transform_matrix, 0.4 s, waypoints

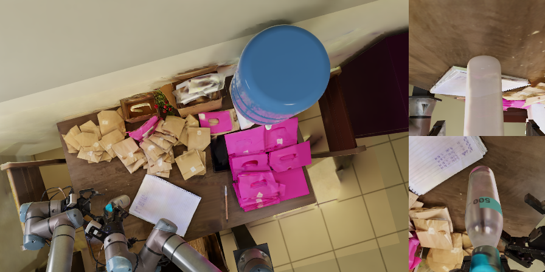R 417 210 222, 61 22 -77, -34 94 0, 33. L 426 260 107, -16 -93 -34, 99 -17 0, 88. Camera 518 -209 1534, 7 -1 -100, -23 -97 -1
right matrix: -0.721 -0.338 0.605 0.417 -0.259 0.941 0.216 0.210 -0.643 -0.001 -0.766 0.222; gripper: 0.033
left matrix: 0.055 0.985 -0.161 0.426 0.337 -0.170 -0.926 0.260 -0.940 -0.003 -0.342 0.107; gripper: 0.088

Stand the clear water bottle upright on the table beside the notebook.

right matrix: -0.721 -0.338 0.604 0.417 -0.260 0.941 0.217 0.210 -0.642 -0.001 -0.767 0.222; gripper: 0.060
left matrix: 0.056 0.985 -0.161 0.424 0.336 -0.171 -0.926 0.248 -0.940 -0.002 -0.341 0.102
